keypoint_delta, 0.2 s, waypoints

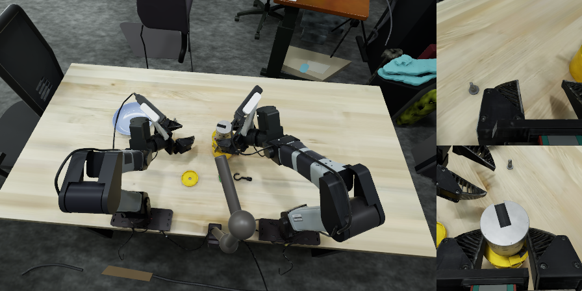R 33 716 464, -73 52 45, 53 0 85, 56. L -108 764 502, 66 41 63, 70 -1 -71, 65. Camera 846, 2 87 50, 100 -2 0

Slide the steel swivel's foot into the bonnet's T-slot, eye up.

R500500500521500535478500466 L493486515460506551462506506
